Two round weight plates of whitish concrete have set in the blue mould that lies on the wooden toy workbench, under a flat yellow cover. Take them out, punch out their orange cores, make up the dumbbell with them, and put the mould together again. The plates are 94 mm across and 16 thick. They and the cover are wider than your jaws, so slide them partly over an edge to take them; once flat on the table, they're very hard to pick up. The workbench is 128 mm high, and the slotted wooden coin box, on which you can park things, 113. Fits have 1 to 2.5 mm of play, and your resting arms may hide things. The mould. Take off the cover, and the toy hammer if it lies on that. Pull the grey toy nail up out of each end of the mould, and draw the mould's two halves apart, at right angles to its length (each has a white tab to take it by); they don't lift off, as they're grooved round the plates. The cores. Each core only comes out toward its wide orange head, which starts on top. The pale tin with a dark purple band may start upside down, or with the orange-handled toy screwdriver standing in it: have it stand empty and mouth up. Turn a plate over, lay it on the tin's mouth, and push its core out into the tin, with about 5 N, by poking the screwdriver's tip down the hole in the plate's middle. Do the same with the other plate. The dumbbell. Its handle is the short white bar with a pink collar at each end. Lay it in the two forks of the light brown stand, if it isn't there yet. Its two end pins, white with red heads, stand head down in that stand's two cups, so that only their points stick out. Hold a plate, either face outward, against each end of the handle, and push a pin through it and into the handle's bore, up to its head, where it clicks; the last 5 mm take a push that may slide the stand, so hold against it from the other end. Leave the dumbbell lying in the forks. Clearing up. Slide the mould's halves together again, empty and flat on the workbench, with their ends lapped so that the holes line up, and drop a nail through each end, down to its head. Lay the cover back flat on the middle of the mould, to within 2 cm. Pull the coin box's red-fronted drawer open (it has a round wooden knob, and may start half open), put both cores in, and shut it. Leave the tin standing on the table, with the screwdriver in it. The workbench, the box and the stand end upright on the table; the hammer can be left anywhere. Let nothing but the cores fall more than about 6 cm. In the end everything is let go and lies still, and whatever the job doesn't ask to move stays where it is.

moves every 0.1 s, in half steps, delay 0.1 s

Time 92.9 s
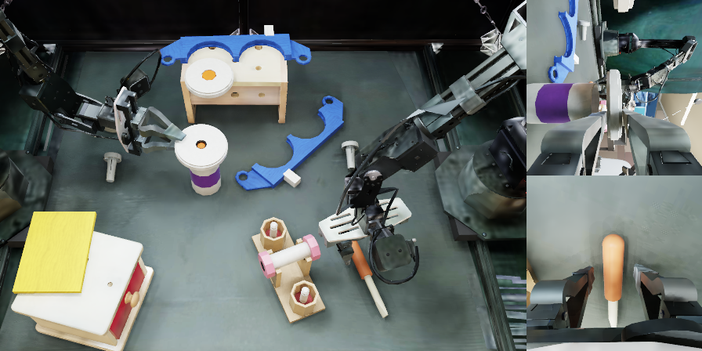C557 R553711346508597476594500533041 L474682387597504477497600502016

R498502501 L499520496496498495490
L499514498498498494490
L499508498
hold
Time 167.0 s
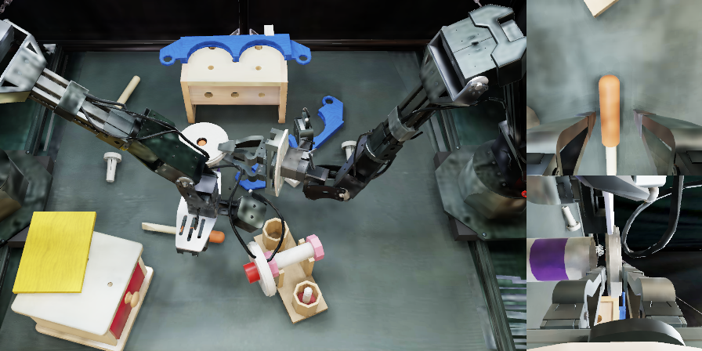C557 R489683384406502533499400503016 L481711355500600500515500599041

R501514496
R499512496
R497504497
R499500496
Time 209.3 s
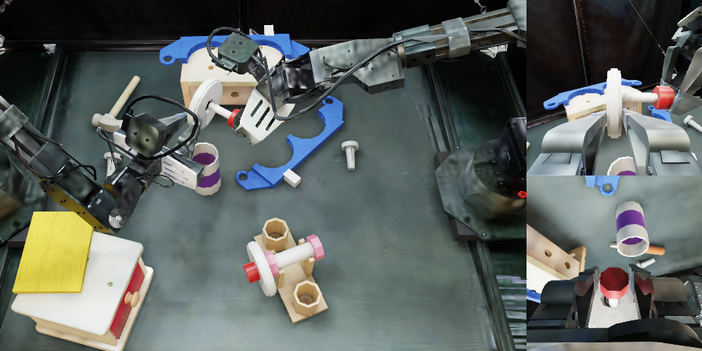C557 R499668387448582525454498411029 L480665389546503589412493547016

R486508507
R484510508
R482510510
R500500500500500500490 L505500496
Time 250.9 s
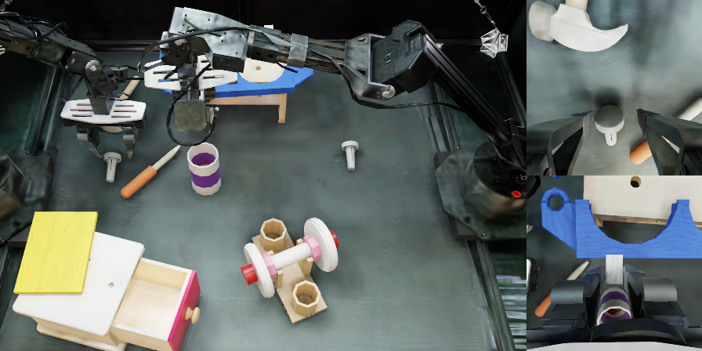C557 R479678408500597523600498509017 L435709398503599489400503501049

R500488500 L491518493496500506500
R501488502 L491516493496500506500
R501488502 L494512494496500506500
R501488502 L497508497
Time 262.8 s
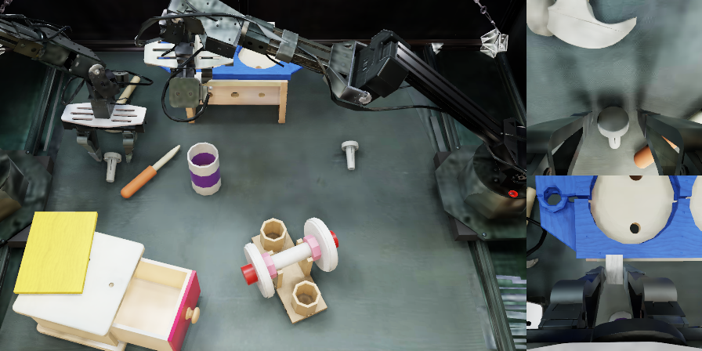C557 R477679421500597523600500502017 L434711397500599487400500501049

R503498508
hold
hold
hold
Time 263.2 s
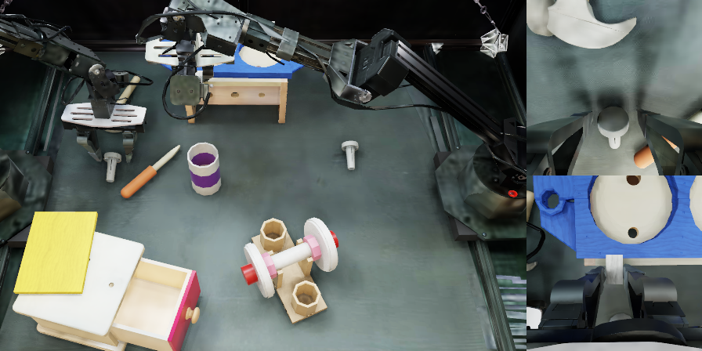C557 R477679422500597523600500501017 L434711397500599487400500501049

R501500497499500498519 L501500502502500499468
R499500498500500500519 L500502500500500500468
R497502499500500500515 L498500501500500500481
R497504499 L497500499500500500487
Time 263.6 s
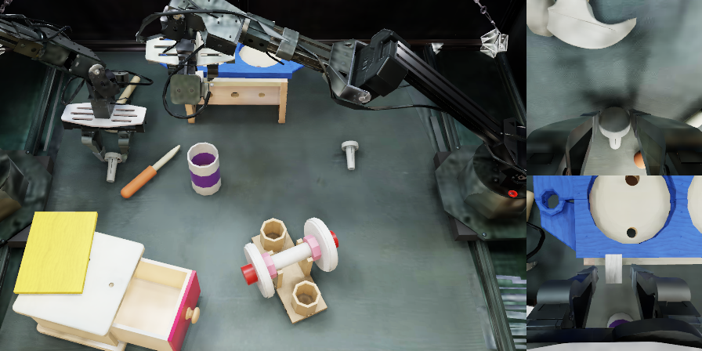C557 R477679422500597523600500501035 L434711397500599487400500501032

L500500500500500500487
R499504498 L500500500500500500487
R499504496
R503488473496502501500 L501474502503504497490
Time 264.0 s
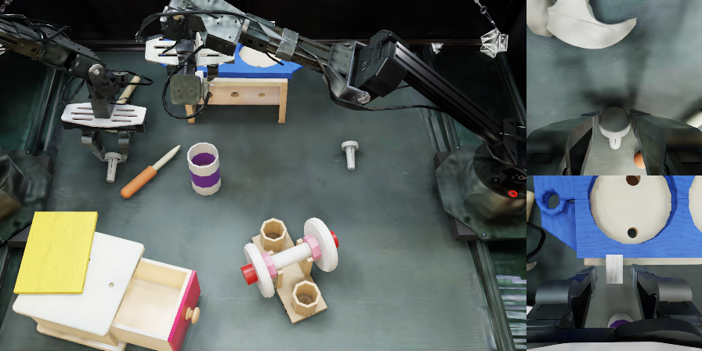C557 R477679422500597523600500501035 L434711397500599487400500501032

R508470451493506505500 L501450504506508494490
R510456444484512514500 L506440511515514488490
R508452444476518523500 L513444519519522483490
R511462454471522525528 L519450525524526479490
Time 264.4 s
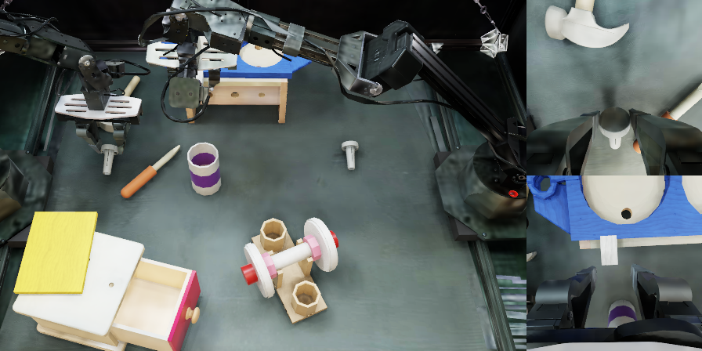C557 R479676414497599515600504494035 L435703398506600493400506508032

R516470461468524524528 L521454529524526479490
R520470467469526526516 L521458531525528481490
R522472467468526524500 L519460531525528481490
R524478466469526526500 L521460535525528481490
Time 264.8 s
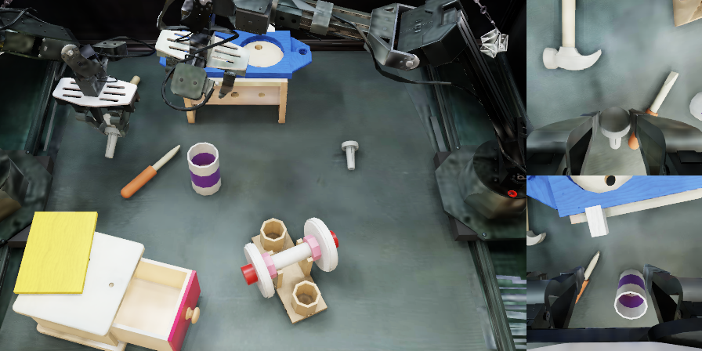C557 R482672408484599498596516478062 L439695403519598506405517525032

R525486464468526524500 L521462537525526481490
R523498464468528524500 L522464539525524481490
R523506469468528524500 L523464541526524478490
R520516472468528524500 L523464541526524478490
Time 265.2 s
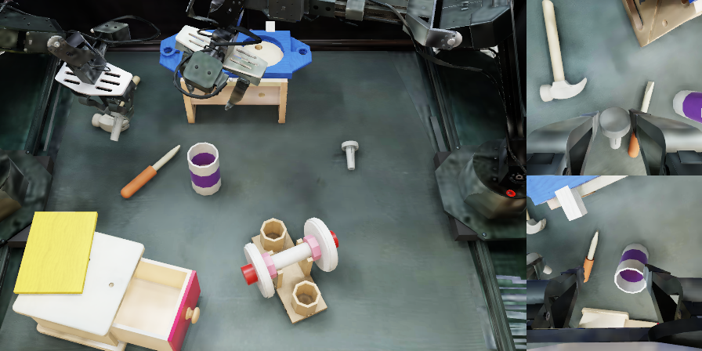C557 R485673402469594484589523462062 L443687409533593516413523544032

R519522474466528525500 L520466540524522479490
R515528478466528525500 L520468538523522481490
R514530480468530524500 L520468538523524481490
R514530485468530524500 L520466540524522479490
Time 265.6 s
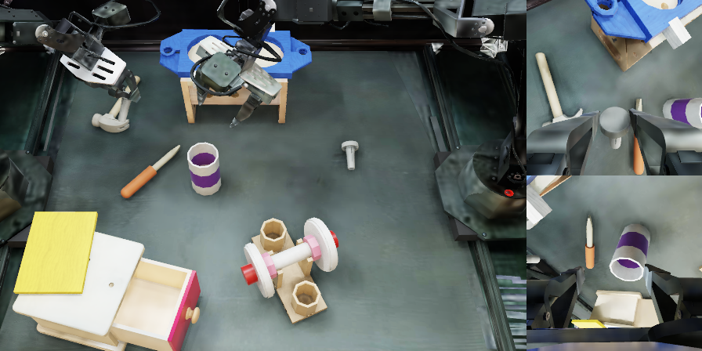C557 R488678398453584473579526444062 L447681415548585523426525562032

R514532485467530522500 L523466541522522478490
R512534487466530523500 L522466539522520478490
R511536490466530523500 L522464539522520478490
R511536490465532521500 L523464541522520478490
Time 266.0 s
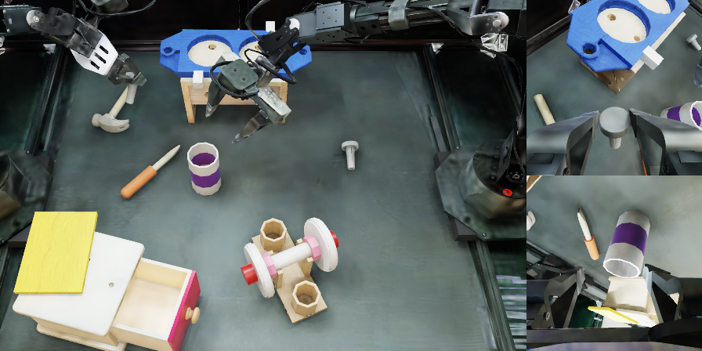C557 R490684394437570466566525430062 L451674421562574526441523577032

R511538490464532519500 L523464543522520478490
R511540488464532519500 L526462544520518478490
R511546488464532517500 L528458543519518476490
R509554488461532516500 L529458545519520476490
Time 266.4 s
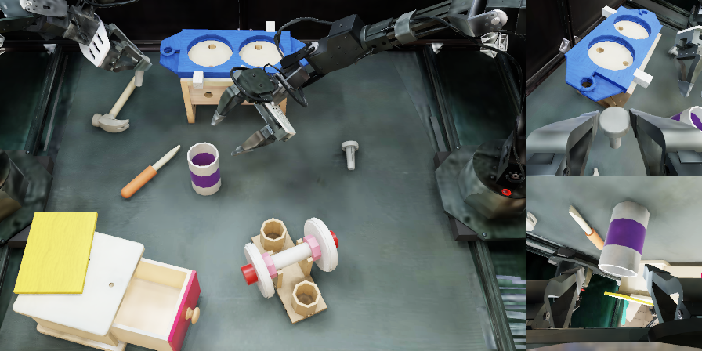C557 R490688392423553466551521417062 L455669427574562525456517588032

R506552487461530516500 L527458546521522476490
R501550485461530516500 L527458548521522476490
R494548483462528518500 L529460547521522476490
R481542477469520513500 L526466544517520477490
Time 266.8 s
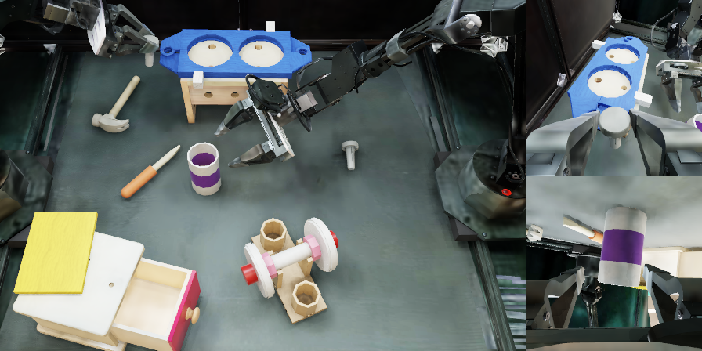C557 R489695391412536470535508407062 L459663433585549520473508596031

R476536479477514508500 L525472540514516480490
R474528481487510505500 L520478533513514483490
R479516488492506503500 L513484525509508488490
R482512491494504502500 L509496518506504492490
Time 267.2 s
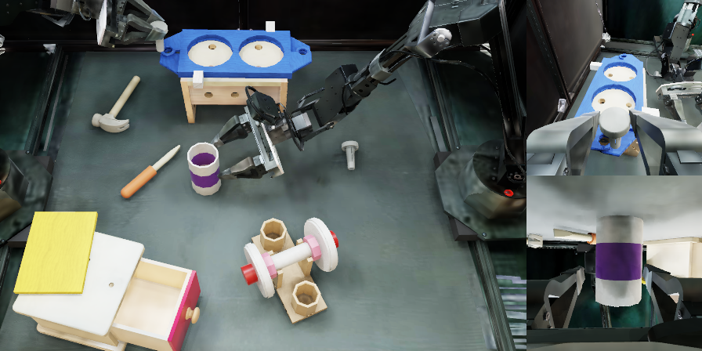C557 R485699388408529473529501404062 L462660438591539515483503598031

R485512493 L505504515504502494490
R484512491 L505508513502502495490
R486514490 L505508513502502495490
R485514493 L502510512502502495490
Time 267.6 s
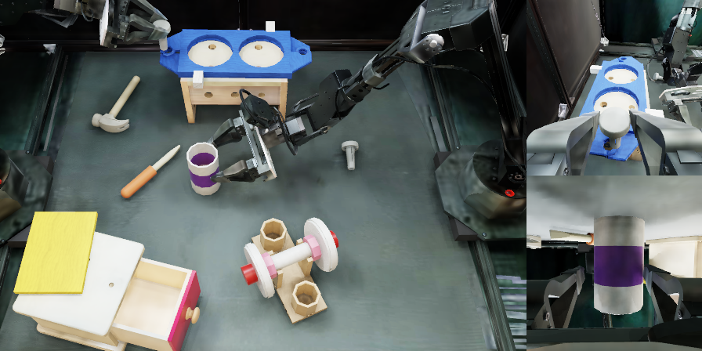C557 R482699387408528473528500404062 L463661439592537514485500599031

R487514492 L502510512502502495490
R487512492 L501508510
R494514494 L501506508
R499510496 L502502506
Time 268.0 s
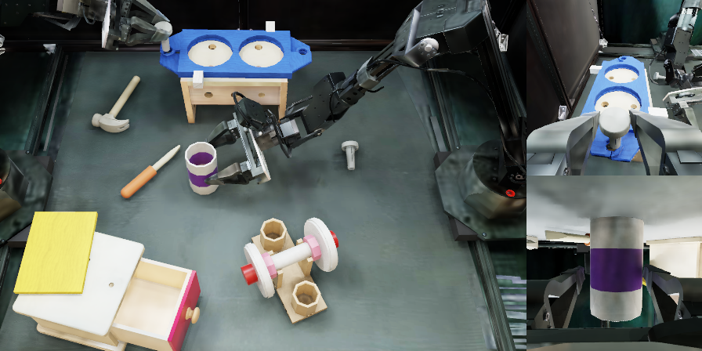C557 R479700386408528473528500404062 L463663440592536513486499599031

R501510497 L500500506
R501508496 L499500504
R501510497 L499500504
R501508497 L501500504
R501506497
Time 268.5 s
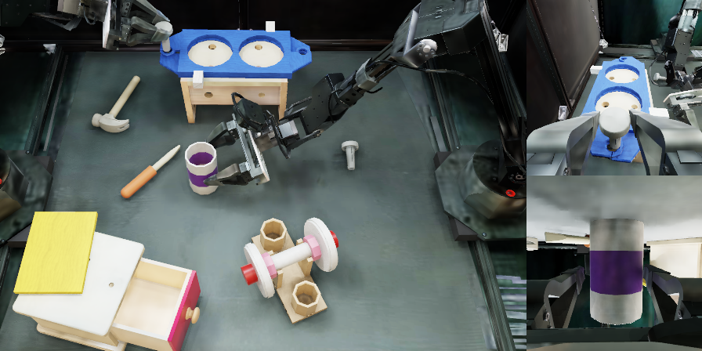C557 R479701386408528473528500404062 L464663440593535513486500599031

R501502497
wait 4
L499498503
L499498504
hold
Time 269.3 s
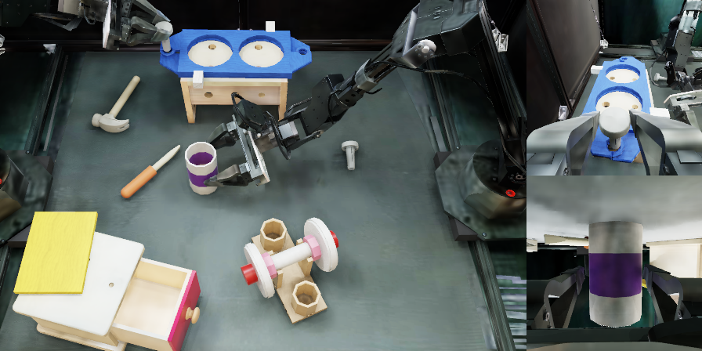C557 R479701386408528473528500404062 L463663440593535513486500599031

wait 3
L500504500
L500508500
L500512500
L500512500
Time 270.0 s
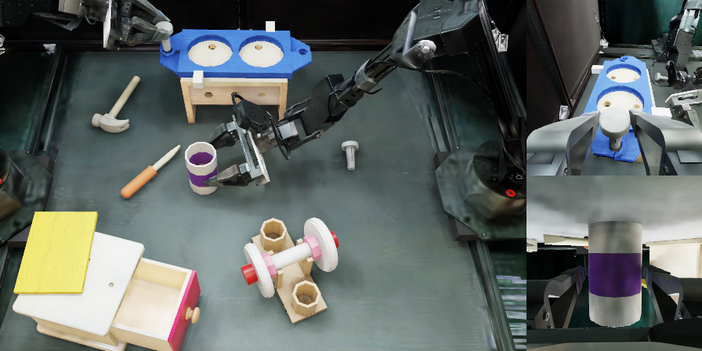C557 R479701386408528473528500404062 L464664441593535513486499599031

L497514499
L499516496
L498518494
L497522492
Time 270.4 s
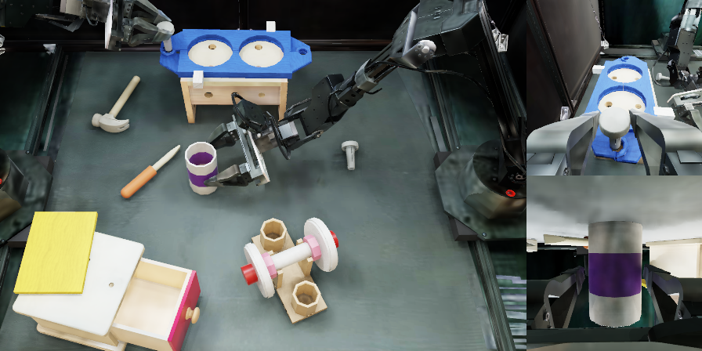C557 R479701386408528473528500404062 L464664442593534514486498599031

L495526491
L500500500500500500490
hold
hold
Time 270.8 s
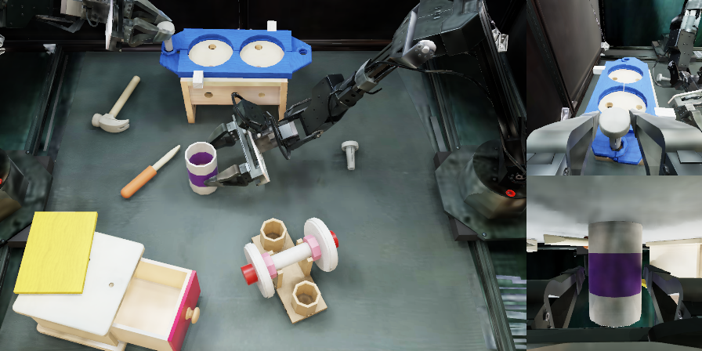C557 R479701386408528473528500404062 L464664442593533514486498599031

hold
hold
hold
hold
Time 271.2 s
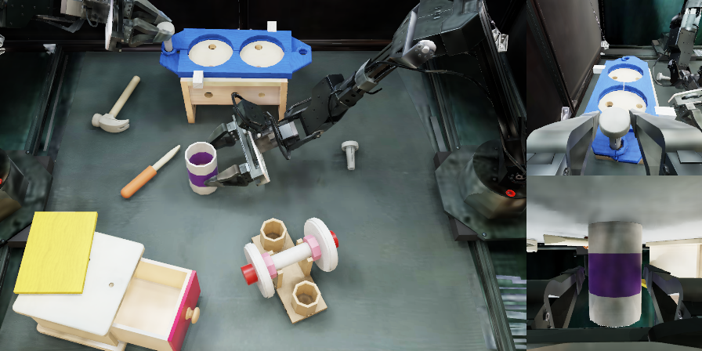C557 R480701386408528473528500404062 L464665442593534514486498599031

L497498499
L497496499
L497496499
L497496499
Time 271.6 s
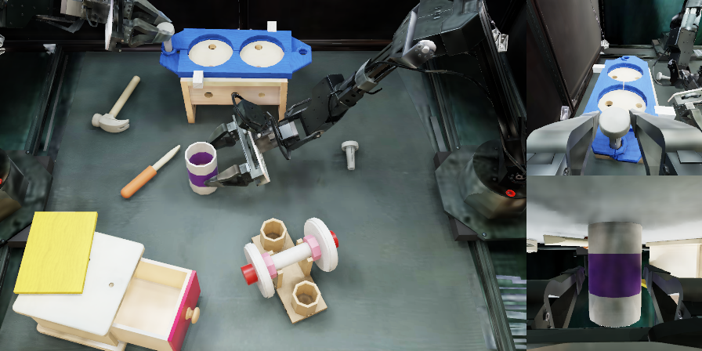C557 R480701386408528473528500404062 L464665442593534513486498599031

L498496501
L498498501
L498500501
L499504498
L499506498
L499508498
L499510498
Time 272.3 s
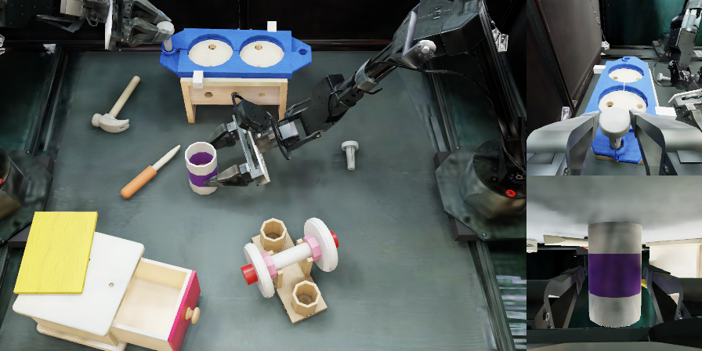C557 R480701386408528473528500404062 L464664442593533514486498599031

L499510498
L498512494
L497510492
L497510491
L496512489
L497510491
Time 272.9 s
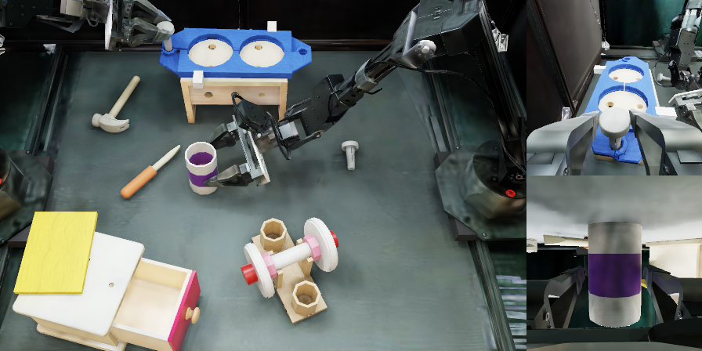C557 R480701386408528473528499404062 L464665442593533514486498599031

L497506492
L497506492
L497506492
L498504494
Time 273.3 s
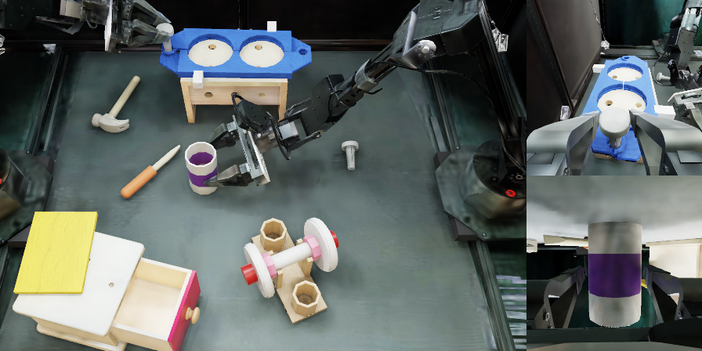C557 R480701386408528473528499404062 L464665441593533514486498599031

L499504496
hold
hold
hold
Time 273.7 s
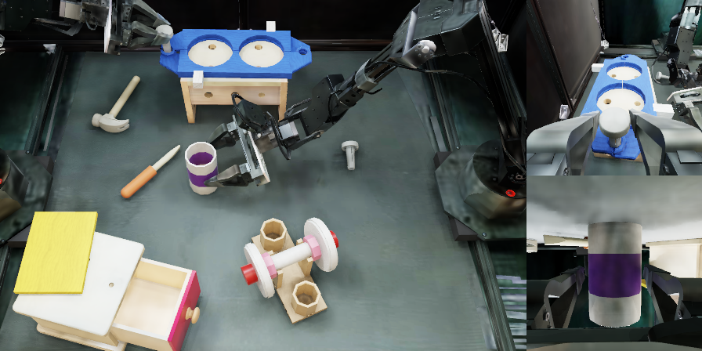C557 R480701386408528473528499404062 L463666441593534514486498599031

hold
L500502500
L500504500
L500506500
L500510500
L500510500
L500514500
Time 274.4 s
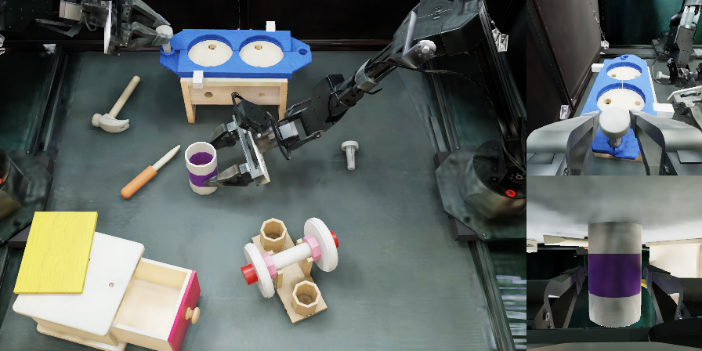C557 R480701386408528473528499404062 L463666441593533514486497599031

L500516500
L500516500
L502514499
L501512502
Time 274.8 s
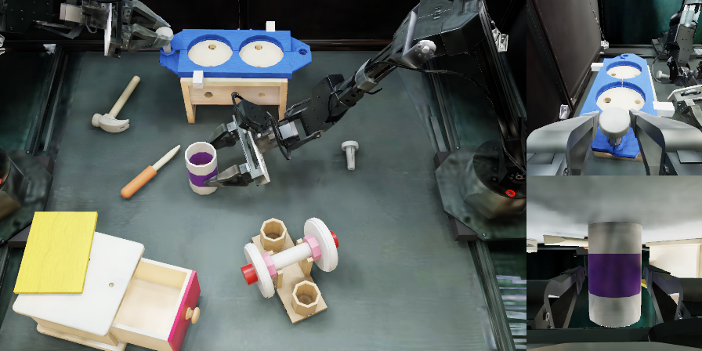C557 R480701386408528473528499404062 L463667441593533514486497599031

L500510500
L500508500
L500508500
L500508500
L500506500
hold
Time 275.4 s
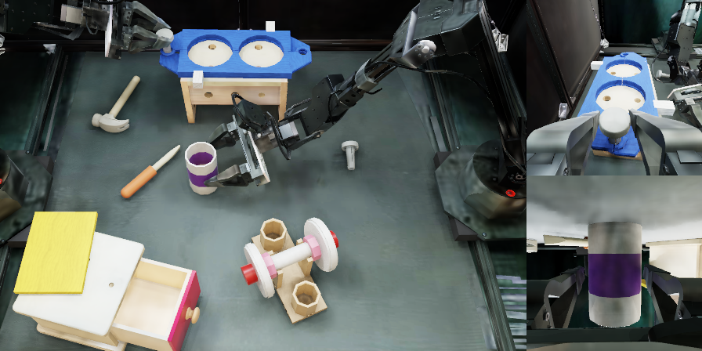C557 R480701386408528473528499404062 L463668441593533514486498599031

hold
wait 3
L501506502
L501512502
L498510501
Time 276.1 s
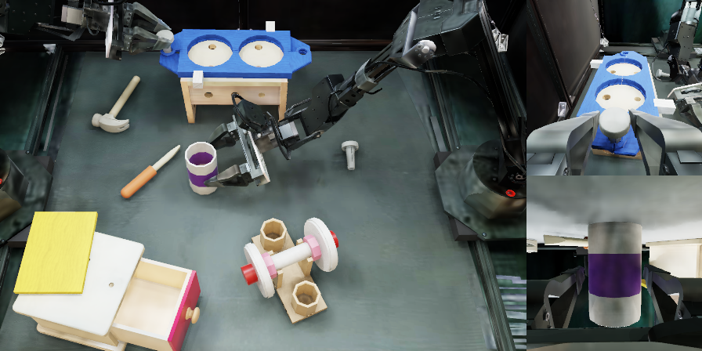C557 R480701386408528473528499404062 L463669441593534514486498599031

L497512499
L498512501
L500516500
L500516500
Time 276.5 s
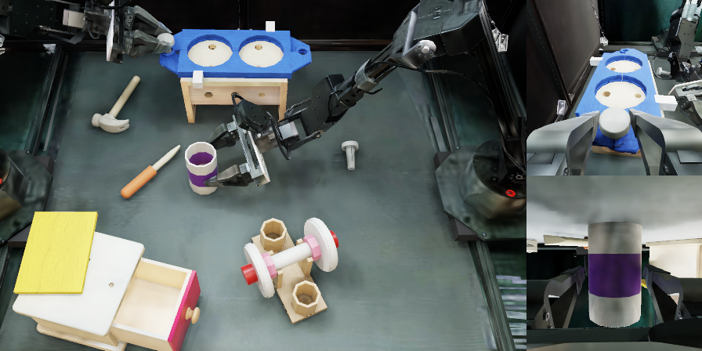C557 R480701386408528473528499404062 L463671441593534513486498599031

L500516500
L500518500
L500510500
hold
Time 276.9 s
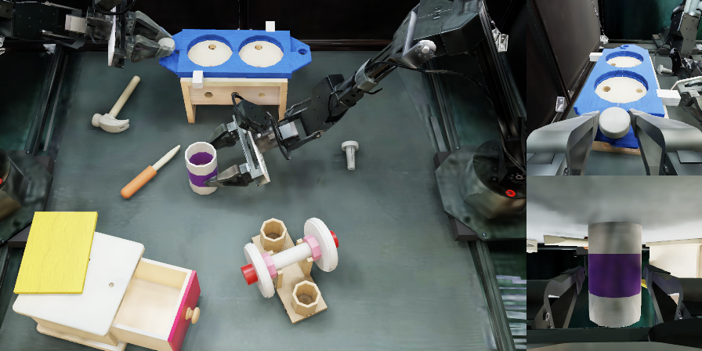C557 R480701386408528473528499404062 L463674441593534514486498599031

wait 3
R496500499
R491500499499498498500
R491500499
R492498503
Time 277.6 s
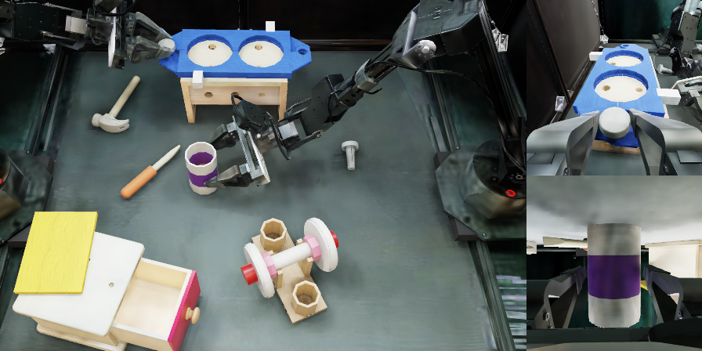C557 R479701386408529472529499404062 L463674441593534514486498599031

R492498503
R492498503
R492496501499500503480 L500500500500500500517
R492496503499502503480 L500500500500500500517
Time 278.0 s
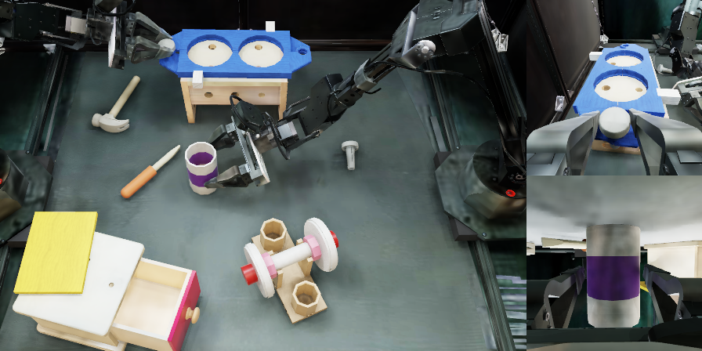C557 R479702386409529472529499404057 L463674441593534514486498599035

R494494502501500502486 L500500500500500500512
R497498503501500502486
R496496501501500502486
R498496501
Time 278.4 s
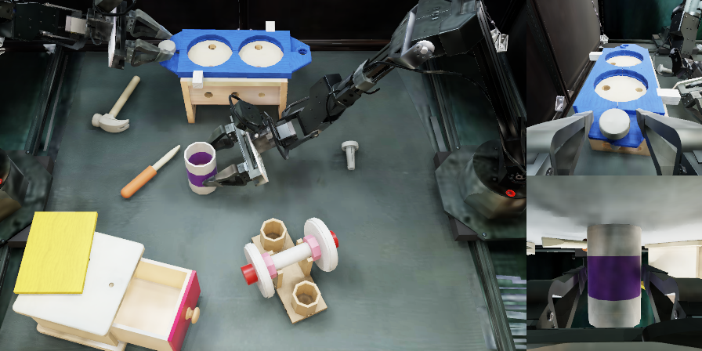C557 R479702386408529472529499404057 L463674441593534514486498599047

hold
R499466498496502499490 L499472498504504501500
R499436496490502497490 L500444494508510504500
R497410486481504494490 L496436489515520507500
R498404475476504492490 L496442482522528509500
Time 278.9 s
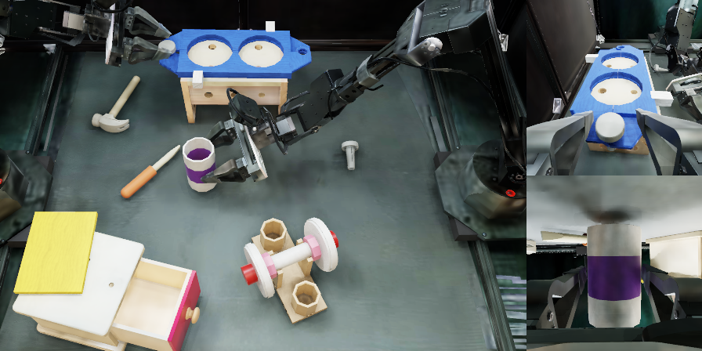C557 R478695386409530472526491404057 L463669439593536509492496600047

R500426475480502492490 L497460484520524508500
R498432465480502492490 L495468479520522508495
R496428459476502492490 L493472473522526509495
R495432461481502494490 L494474477520522508500
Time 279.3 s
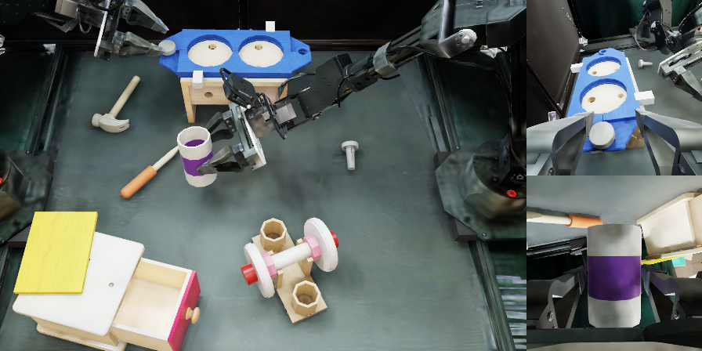C557 R478685380410532469522473406058 L462666433591541498509485598043

R492438452481502494490 L494476477520524508500
R490442442476504492490 L495478472522526509500
R490450448479504495490 L497482473520522508500
R491456438479502495490 L497482473520524508500
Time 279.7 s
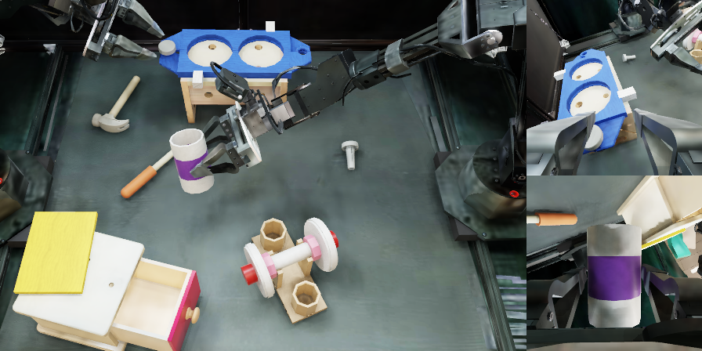C557 R477677371412534466518458411058 L460664428588547489524477594042

R491460431476504492490 L496484465522528509500
R490464442479504495490 L498484471520524508500
R491468433479504495490 L498488469522526507500
R490470429474506492490 L498492465522528509500
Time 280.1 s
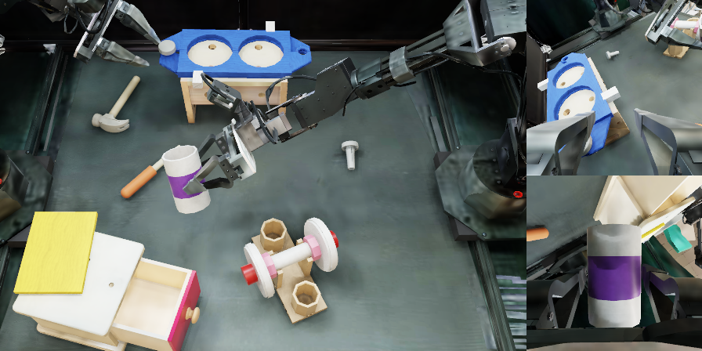C557 R476675360414535464512444418058 L458664422583553481539470587042

R490470442477504495490 L498492471520524508500
R489472434477504495490 L499496473520524508500
R488478428474506492490 L498500469522528509500
R490484440478504493490 L500500475520524508500
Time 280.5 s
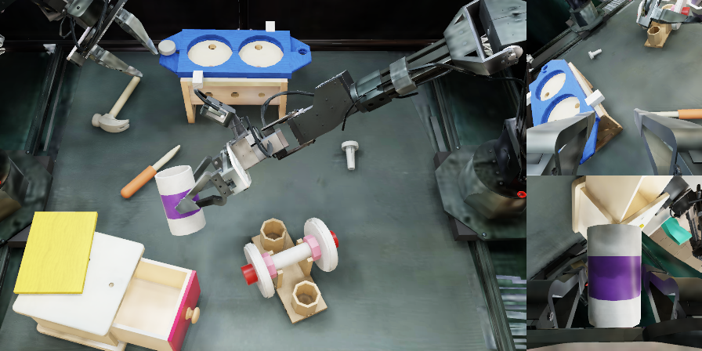C557 R475672349414534461505431428058 L457665415576560474554464576042

R491492431478502491490 L499504473520524508500
R489496427473504488490 L499508473522526509500
R490496440478504491490 L500508477520524508500
R493498431478504491490 L498512475518524509500
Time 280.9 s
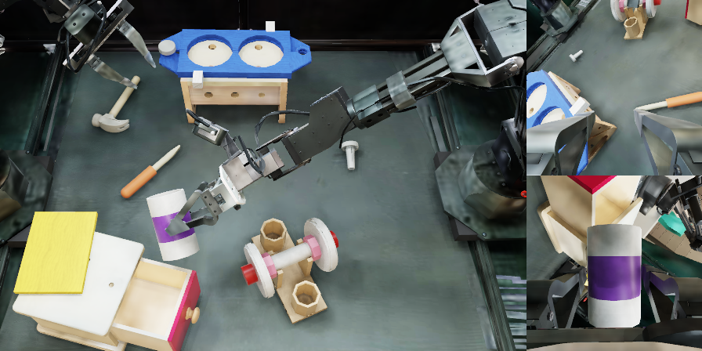C557 R474672337416533458499420440058 L456667410568567470567460562042

R489496426473504490490 L497518473520526510500
R491496438478504491490 L498514477518522509500
R493498431478502491490 L498520475518524509500
R489500426473504490490 L495526472519526510500
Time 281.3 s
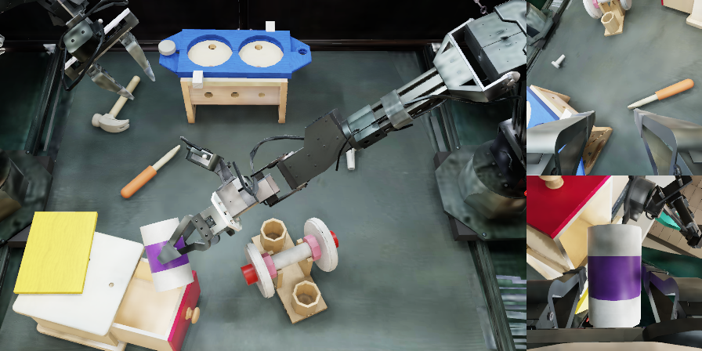C557 R473673325417532455491412453058 L455670406559574468578458547042

R491498438478504491490 L496526476516524509500
R493502431476504492490 L498526475516524509500
R491504425473504488490 L494532477519526512500
R491504439478502491490 L496526478516522509500
